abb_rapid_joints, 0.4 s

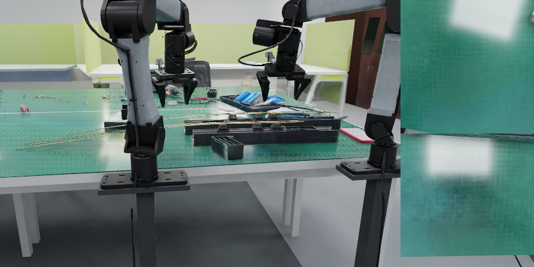R joints 53 87 78 -73 13 51, 205 -98 180, 27 -1 -96, 1 -100 1, 97. L joints -24 77 68 -74 -4 -39, 227 221 168, 15 2 -99, 26 -97 2, 72. Camera -760 284 344, 95 -14 -27, -14 -99 0
T_ROB_R: MoveAbsJ [52.9,86.7,78.3,-72.6,12.6,51.2], vmax, fine, tool0;
T_ROB_R: g_MoveTo 97.3;
T_ROB_L: MoveAbsJ [-24.4,77.2,68.4,-74.0,-4.3,-39.3], vmax, fine, tool0;
T_ROB_L: g_MoveTo 71.9;

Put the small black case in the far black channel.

T_ROB_R: MoveAbsJ [65.6,105.8,94.7,-69.8,12.8,50.8], vmax, fine, tool0;
T_ROB_R: g_MoveTo 98.1;
T_ROB_L: MoveAbsJ [9.9,72.1,75.9,-78.8,1.7,6.4], vmax, fine, tool0;
T_ROB_L: g_MoveTo 71.8;
